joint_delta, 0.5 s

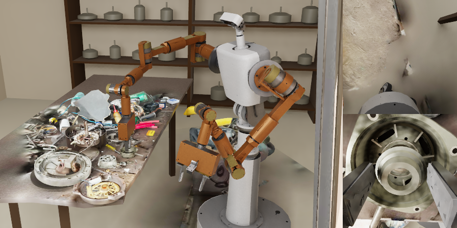R joints 8 98 7 -29 88 83 79, 571 16 47, -1 0 -100, -47 -88 0, 37. L joints 40 101 -104 -117 15 136 -36, 429 457 61, 26 1 -97, 62 -77 16, 84. Camera 954 1676 832, -32 -88 -34, -94 34 0

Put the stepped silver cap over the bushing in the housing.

R495504499508497496496497 L500500500500500500500499
